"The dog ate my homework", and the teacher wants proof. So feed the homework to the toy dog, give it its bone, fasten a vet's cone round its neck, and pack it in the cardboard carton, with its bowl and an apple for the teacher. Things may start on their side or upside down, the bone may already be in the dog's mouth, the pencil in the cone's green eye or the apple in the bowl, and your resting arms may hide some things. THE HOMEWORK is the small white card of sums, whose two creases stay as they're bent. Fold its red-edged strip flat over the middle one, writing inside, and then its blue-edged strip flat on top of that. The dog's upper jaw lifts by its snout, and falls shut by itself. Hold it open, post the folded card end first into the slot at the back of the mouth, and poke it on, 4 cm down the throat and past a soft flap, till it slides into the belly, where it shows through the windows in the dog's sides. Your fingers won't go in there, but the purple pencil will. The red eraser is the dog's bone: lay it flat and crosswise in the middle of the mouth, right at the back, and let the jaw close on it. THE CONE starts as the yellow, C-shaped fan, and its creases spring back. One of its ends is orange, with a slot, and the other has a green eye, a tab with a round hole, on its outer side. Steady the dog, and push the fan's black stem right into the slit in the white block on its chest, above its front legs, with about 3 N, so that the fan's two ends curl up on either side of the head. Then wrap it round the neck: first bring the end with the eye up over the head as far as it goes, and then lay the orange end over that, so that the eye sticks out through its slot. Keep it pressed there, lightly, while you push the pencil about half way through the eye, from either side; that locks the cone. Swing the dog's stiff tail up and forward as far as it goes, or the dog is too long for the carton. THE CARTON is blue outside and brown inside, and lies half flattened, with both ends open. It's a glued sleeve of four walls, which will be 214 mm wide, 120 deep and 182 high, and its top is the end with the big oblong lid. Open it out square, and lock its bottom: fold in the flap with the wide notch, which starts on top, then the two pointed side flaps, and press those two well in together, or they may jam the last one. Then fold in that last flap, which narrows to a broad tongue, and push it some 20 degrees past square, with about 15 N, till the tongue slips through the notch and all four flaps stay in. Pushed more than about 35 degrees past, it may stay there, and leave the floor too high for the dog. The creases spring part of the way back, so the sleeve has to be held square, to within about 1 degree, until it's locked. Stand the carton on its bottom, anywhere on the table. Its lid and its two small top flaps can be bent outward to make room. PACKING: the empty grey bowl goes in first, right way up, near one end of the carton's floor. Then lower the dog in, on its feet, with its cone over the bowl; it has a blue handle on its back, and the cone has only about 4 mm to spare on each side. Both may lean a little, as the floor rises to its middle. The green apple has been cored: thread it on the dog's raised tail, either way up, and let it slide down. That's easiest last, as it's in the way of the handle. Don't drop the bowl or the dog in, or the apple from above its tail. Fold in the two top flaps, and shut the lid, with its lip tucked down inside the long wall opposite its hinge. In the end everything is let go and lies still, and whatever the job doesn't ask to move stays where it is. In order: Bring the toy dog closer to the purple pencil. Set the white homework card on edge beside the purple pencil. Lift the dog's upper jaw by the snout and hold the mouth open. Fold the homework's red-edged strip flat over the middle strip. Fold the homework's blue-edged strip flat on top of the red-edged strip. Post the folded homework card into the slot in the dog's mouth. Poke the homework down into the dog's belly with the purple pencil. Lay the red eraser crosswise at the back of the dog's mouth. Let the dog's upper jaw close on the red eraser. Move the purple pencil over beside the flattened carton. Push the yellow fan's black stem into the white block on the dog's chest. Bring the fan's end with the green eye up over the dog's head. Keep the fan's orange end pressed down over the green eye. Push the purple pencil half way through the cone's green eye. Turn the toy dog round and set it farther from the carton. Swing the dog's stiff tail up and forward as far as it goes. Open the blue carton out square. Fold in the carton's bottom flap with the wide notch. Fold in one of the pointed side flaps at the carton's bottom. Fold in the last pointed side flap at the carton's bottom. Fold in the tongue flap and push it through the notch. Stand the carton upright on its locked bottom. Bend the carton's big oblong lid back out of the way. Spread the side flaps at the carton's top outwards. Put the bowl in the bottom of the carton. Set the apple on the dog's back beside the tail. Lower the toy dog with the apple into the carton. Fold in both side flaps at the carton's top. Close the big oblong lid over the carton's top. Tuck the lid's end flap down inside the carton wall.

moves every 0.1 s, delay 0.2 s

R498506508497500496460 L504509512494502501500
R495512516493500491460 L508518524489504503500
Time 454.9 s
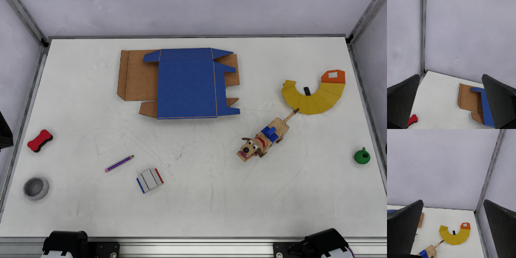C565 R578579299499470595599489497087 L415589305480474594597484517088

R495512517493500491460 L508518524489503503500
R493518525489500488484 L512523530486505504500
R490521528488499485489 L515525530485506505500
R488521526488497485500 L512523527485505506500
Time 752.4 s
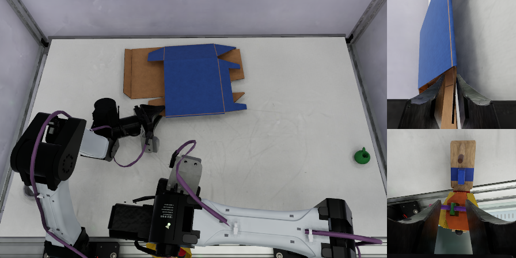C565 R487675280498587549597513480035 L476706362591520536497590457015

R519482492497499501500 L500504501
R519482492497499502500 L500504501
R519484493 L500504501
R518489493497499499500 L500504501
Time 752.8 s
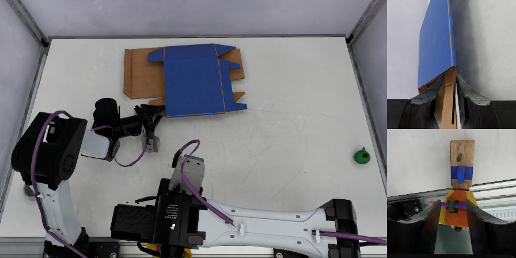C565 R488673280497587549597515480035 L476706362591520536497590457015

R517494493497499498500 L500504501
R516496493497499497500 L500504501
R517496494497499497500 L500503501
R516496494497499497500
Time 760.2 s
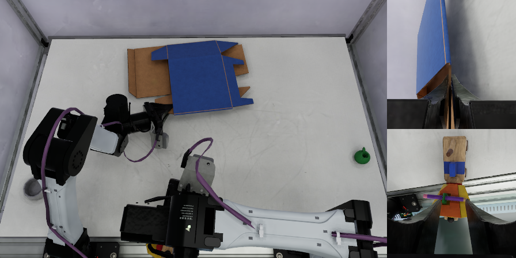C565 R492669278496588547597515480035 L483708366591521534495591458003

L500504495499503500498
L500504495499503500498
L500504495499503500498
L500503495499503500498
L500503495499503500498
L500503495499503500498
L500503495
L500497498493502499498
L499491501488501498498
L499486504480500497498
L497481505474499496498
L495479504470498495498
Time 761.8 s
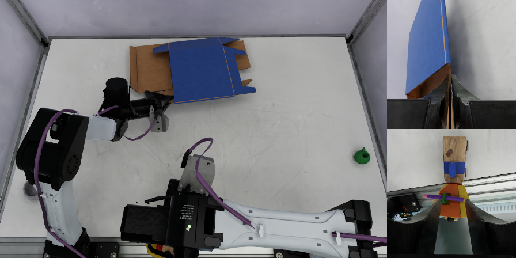C565 R492669278496588547597514480035 L484701372592524530499580440003

L492491499462499496498
L492494498461498496498
L492499496460499496498
L491506495459499496498
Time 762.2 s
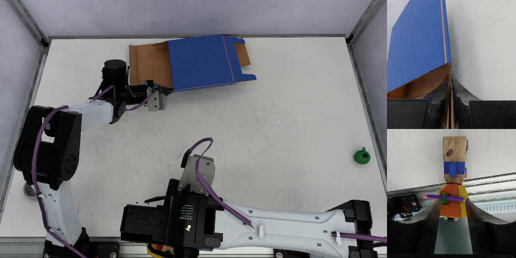C565 R492669278496588547597514480035 L484696376593527525503563423003

L491513494459499496498
L491517489464499497498
L492515488467499498498
L492513488468499498498
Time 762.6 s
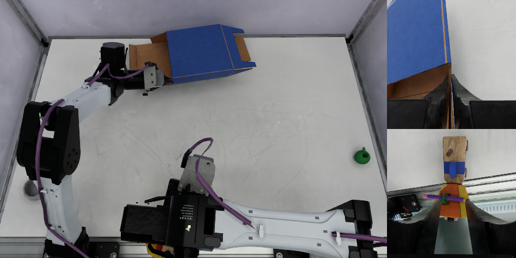C565 R492669278496588547597514480035 L483692382594528519506541409003

L493510490470499497498
L493510490470499497498
L492511490471499497498
L492510489473500497498
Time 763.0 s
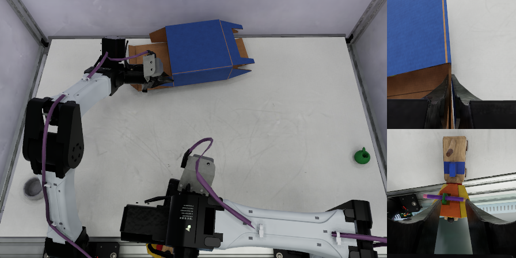C565 R492669278496588547597514480035 L483692383594530516507528404003

L492510487475500498498
L493510485478500498498
L493509484481500498498
L494509483483500498498
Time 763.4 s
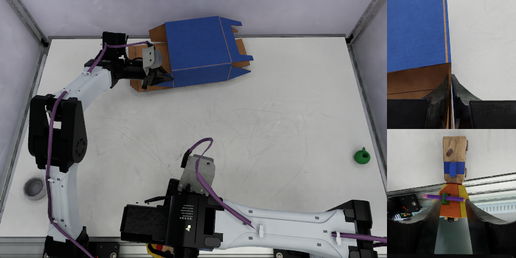C565 R492669278496588547597514480035 L482692385594530513508517402003

L494509484485500498498
L494509485485500498498
L494509485486500499498
L495509485486500499498
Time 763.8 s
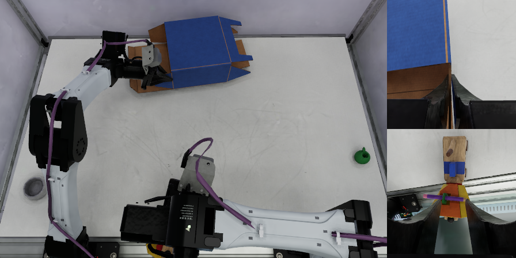C565 R492669278496588547597514480035 L482692385595530512508514401003

L495509485486500499498
L495508486486500499498
L495508486486500499498
L495508486487500499498
L495509486487500498498
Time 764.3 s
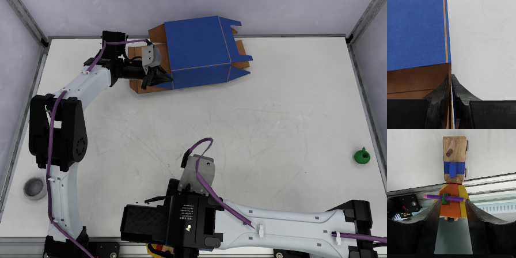C565 R492669278496588547597514480035 L482693385595530512508513401003

L495509486487500498498
L495509486487500499498
L495509486487500499498
L495509486488500499498
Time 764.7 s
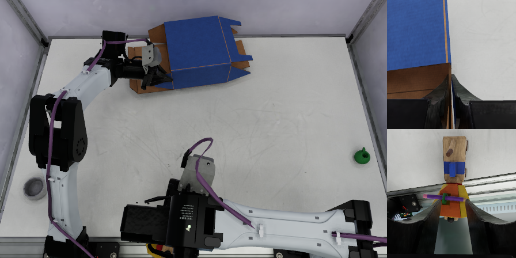C565 R492669278496588547597514480035 L482692384595530512508512401003

L495509486488500499498
L494509486488500499498
L494509486488500499498
L495509486488500499498
L495509486488500499498
L495509486488500499498
L494509486488500499498
L495509486488500499498
L495509487488500499498
L495509487489500499498
L495509487489500499498
L496509488489500499498
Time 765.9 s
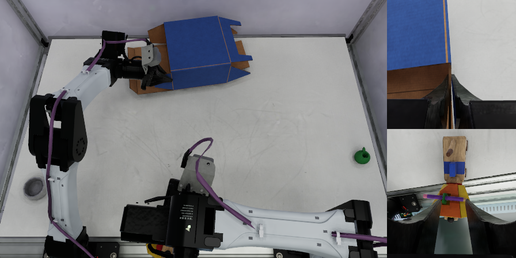C565 R492669278496588547597514480035 L482692384595530512508511401003

L495509488489500499498
L495511488489500499540
L495513489489500499540
L494514490490500499540
L494513493493501499517
L494509494495501499513
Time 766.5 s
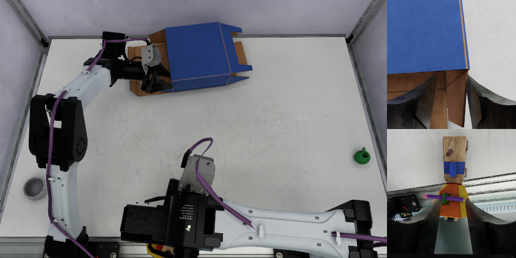C565 R492669278496588547597514480035 L482694383595531510509507401041

L494506495496501499506
L495502496
L496500497
L496500498
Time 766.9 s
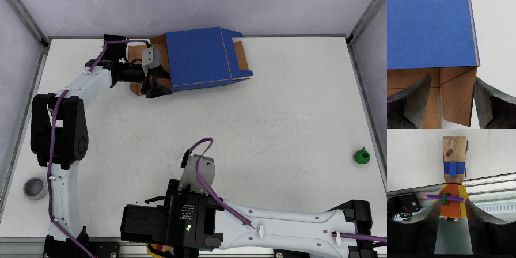C565 R492669278496588547597514480035 L481697382595531509509502400056

L496499498
L496499498
L496499498
L499499498502500498500
L501499497504500498500
L504499497506499498500
L506496497507499499500
L508489499510498499500
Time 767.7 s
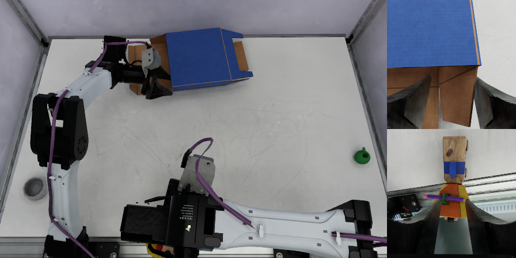C565 R492669278496588547597514480035 L481698382595531509509502400056

L510482501512498499500
L510479501513498500500
L511476502514498500500
L510476503514498500500
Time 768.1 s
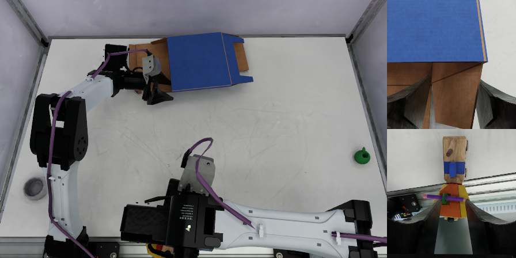C565 R492669278496588547597514480035 L482702380595530511511503401056

L509478503513497500500
L507479503511497500500
L505480503509497500500
L503480503508498501500
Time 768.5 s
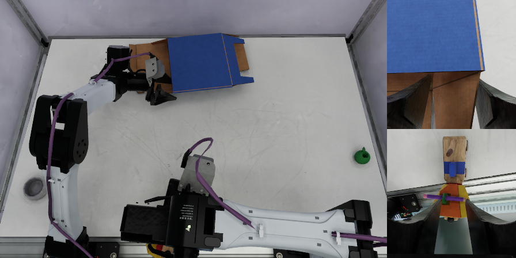C565 R492669278496588547597514480035 L484701380595529513511509401056

L502480503507498501500
L502480502507498501500
L502480502507498501500
L502480502507498501500
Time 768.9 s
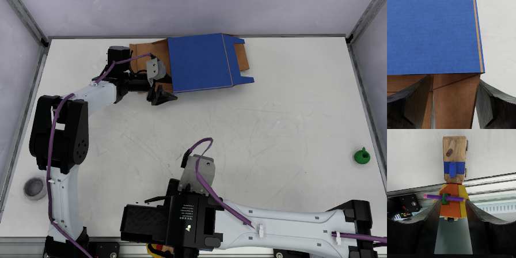C565 R492669278496588547597514480035 L485701380595528515512511401056

L502481501506499501500
L502481501506499500500
L502481501506499500500
L502481501506499500500
L502481501506499500500
L502481501506499500500
L502482501505499500500
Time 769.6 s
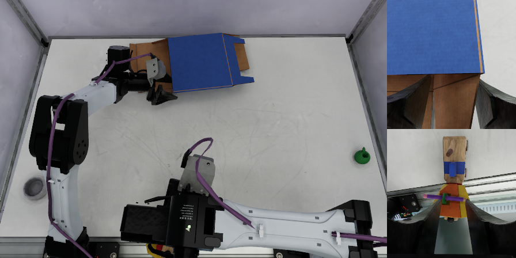C565 R492669278496588547597514480035 L485701380595528515512512401056

L502486501504499500500
L502494500
hold
L500505499
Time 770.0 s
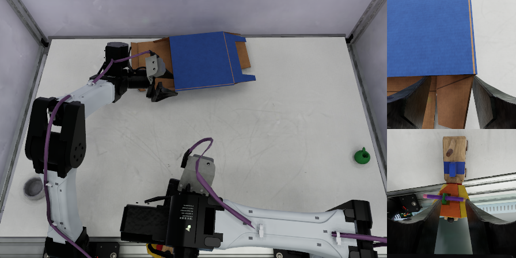C565 R492669278496588547597514480035 L485696381595527517513517402056

L500504499
L500504500
L500504499
L500504499
L500504499
L500503500
L500504499
L500503499
L500504499
L500503500
L500503500
L500503500
L500503500
L500503500
L500503500
L500503500
L499503500
L499502499
L499502499
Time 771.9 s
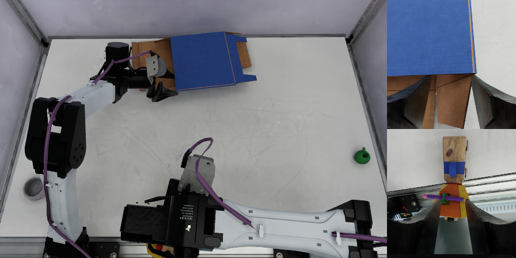C565 R492669278496588547597514480035 L486696381595527518513517402056

L500504499503501501472
L500506499507503502472
L501508499513505503480
L501508500518506503500
L501510500520507504500
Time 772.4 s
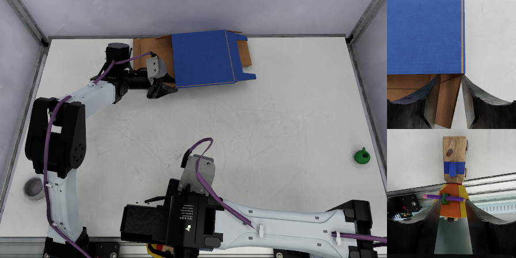C565 R492669278496588547597514480035 L486696381594528517513519403029

L501510500522507504500
L503508502523507504500
L504509502523508504500
L506507502522507503500
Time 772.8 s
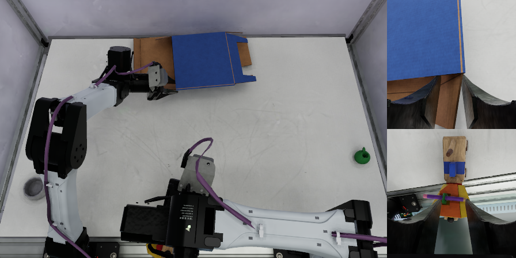C565 R492669278496588547597514480035 L486699380594528517506534406028

L507506502521507503500
L507507501517506502500
L505506502514505502500
L504506502511504502500
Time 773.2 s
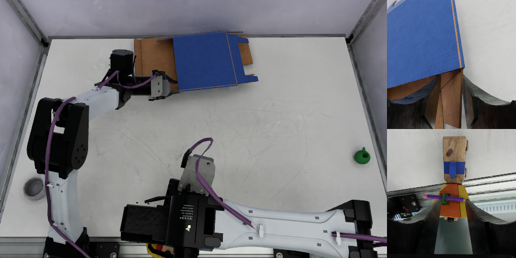C565 R492669278496588547597514480035 L487700380594529516500551414028

L503507502510503502500
L502508502507503501500
L501508501505502501500
L501508501503502500500
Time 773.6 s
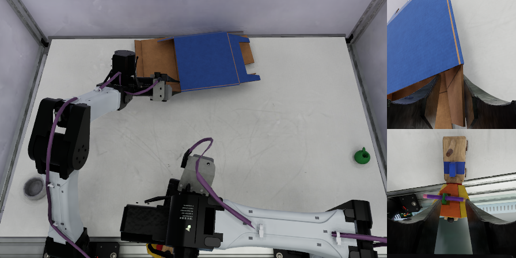C565 R492669278496588547597514480035 L489699380594529516496559419028

L500508501
L500508501
L500509500
L500509500
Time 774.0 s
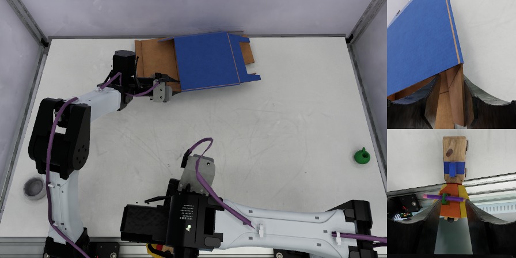C565 R492669278496588547597514480035 L489699380595528516495561421028

L500509500
L500509500
L500509500
L500509500
L500509499
L501509499
L500509499
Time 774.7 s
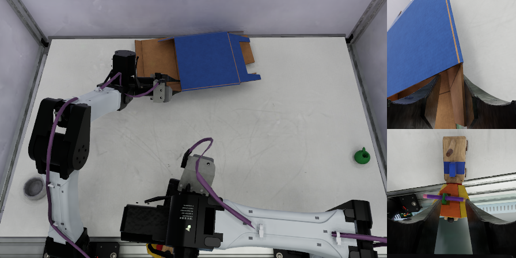C565 R492669278496588547597514480035 L489699381595528516495562422028

L500510499
L500510499
L501510499
L500509499
L500509499
L500509499
L500509499
L500509498
L500509499
L501509498
L501509498
R496494514500499500464 L500510499499501500492
R492488527499498501464 L499512500499501500492
R491487526499497501477 L499512499498501500494
R489489532498496501500 L499512499
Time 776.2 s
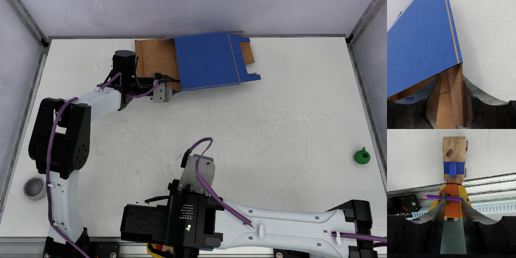C565 R492668280496588547597515480000 L489699381595528516495563422022

R488495531497494500500 L500511499
R486496536497493501500 L500510499
R486497529497494502500 L500510499
R486497530498493503500 L500510499
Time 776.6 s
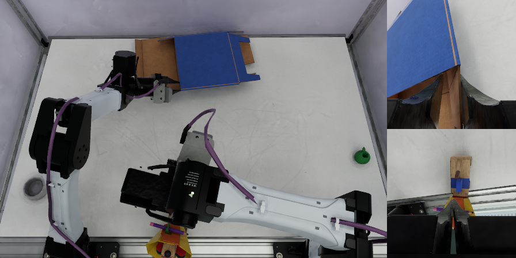C565 R491665291496588547597515480000 L489700381595528516495563422021

R485496531499492504500 L501510498
R484496538500491504500 L501509498
R485497533500493504500 L501508499
R487497535501493504500 L500505499
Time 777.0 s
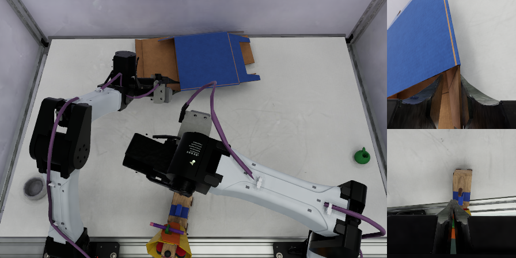C565 R492664301496589545597514482000 L489700381595528516495562422021

R488498536501492505500 L500504499
R488497542502491506500 L500504499
R488497535502493506500 L500504499
R489497537503493505500 L501504499
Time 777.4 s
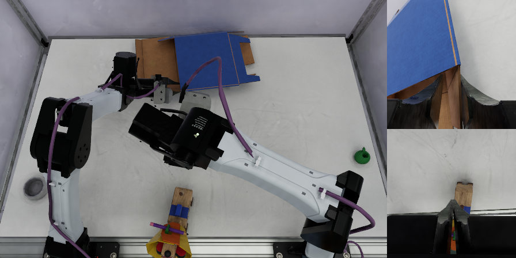C565 R492664312494589545598514485000 L489701381595528516494562422021

R489497538503492505500 L501504499
R490497544504491506500 L501504499
R490498537504493506500 L500504500
R494498539504493505500 L500504500
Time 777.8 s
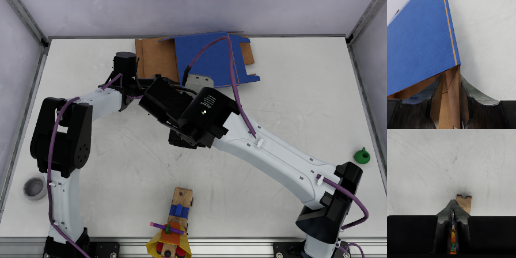C565 R494665325492588546598515489000 L489701381595528516494562422021

R495497539505493505500 L500504499
R495498544506492505500 L501502499
R494498538506493505500 L501502499
R497498540507493505500 L501502499
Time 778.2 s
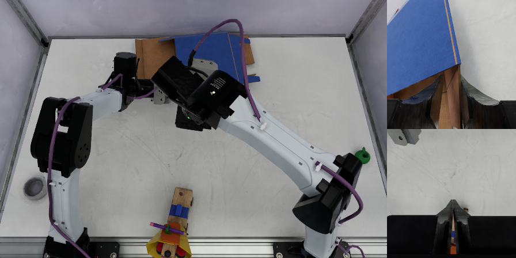C565 R498665335490587548599515492000 L489702381595529516494562422021

R498497541507492505500 L501502499
R500498545508492505500
R498499538507493505500
R501500539508493504500
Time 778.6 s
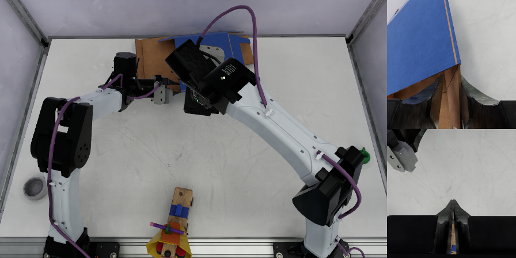C565 R501666344489585551599516495000 L489702381595529516494562422021

R503500539508493504500
R506503543508492503500
R503504536507493503500
R507507538507494502500 L500498500
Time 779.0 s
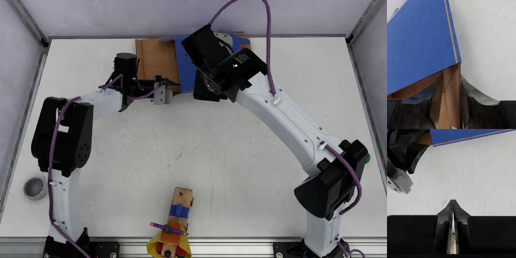C565 R507666356487582556599516499000 L489703380595529515494561421021

R507508537508493501500 L500498501
R510508541509492501500 L500498501
R505506535508493502500 L501498500
R509506538508494501500 L501498501
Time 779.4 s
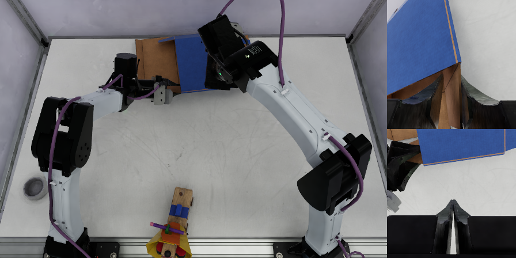C565 R513667364488580558599515500000 L489703380595529515494561421021

R511506538509493501500 L501498501
R514507541509492500500 L500498501
R508506534508493501500 L500498501
R512505536509494500500 L500498501
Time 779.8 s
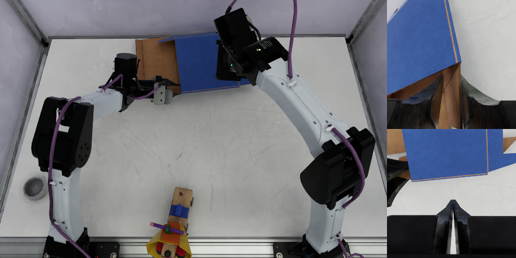C565 R521669372488578562599513503000 L489703380595528515494561421021

R513505536510493500500 L500498501
R517506539511493499500 L500498501
R511506533509493500500 L500498501
R515507535510494500500 L501498501
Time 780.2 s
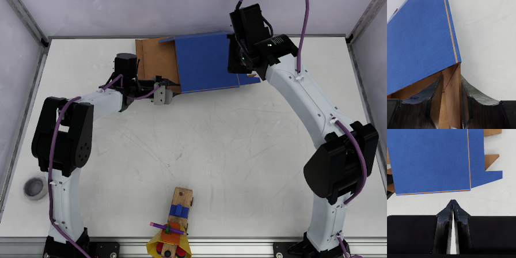C565 R529671380490575565599509505000 L489703380595528515494561421021

R517507535510494499500 L501498501
R520508537511493498500 L501498501
R512505532510494499500 L500498501
R515507532510494499500 L500498501
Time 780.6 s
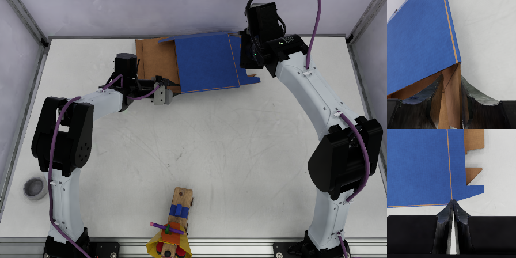C565 R538674387492572569600505507000 L489703380595528515494561421021

R517508532511494499500 L500498501
R512507529510494499500 L500498501
R510512530509494499500 L500498501
R508513531508494499500 L500498501
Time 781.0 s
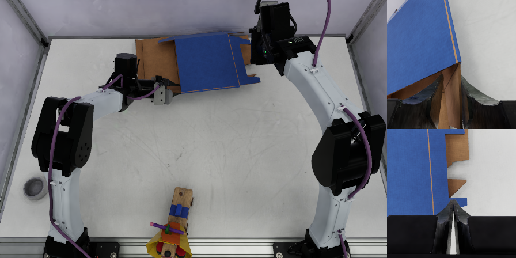C565 R546677393494569572600501508000 L489703380595528515494561421021

R503512527507494500500 L501498501
R497514524505494501500 L501498501
R492511522504495502500
R491509522504495502500
